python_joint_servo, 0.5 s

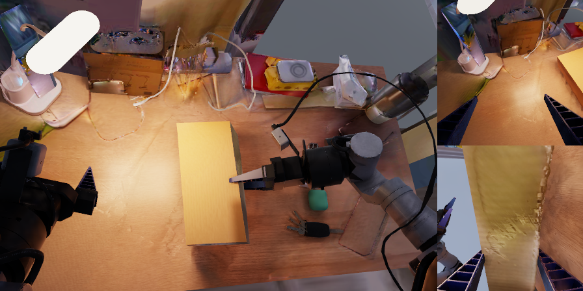R joints -31 -34 33 -62 -119 69 -107, 325 -32 97, 0 94 -35, 0 -35 -94, 72. L joints 26 36 26 -142 55 59 96, 333 318 236, 77 -21 -60, -25 -97 2, 103. Camera 145 216 871, 32 -26 -91, -8 -97 24
right.servo_j([-0.545, -0.594, 0.583, -1.085, -2.078, 1.212, -1.859])
right.gripper.move(0.072)
left.servo_j([0.455, 0.625, 0.452, -2.486, 0.968, 1.037, 1.672])
left.gripper.move(0.103)

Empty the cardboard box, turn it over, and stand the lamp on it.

right.servo_j([-0.572, -0.537, 0.606, -1.012, -2.057, 1.196, -1.884])
right.gripper.move(0.083)
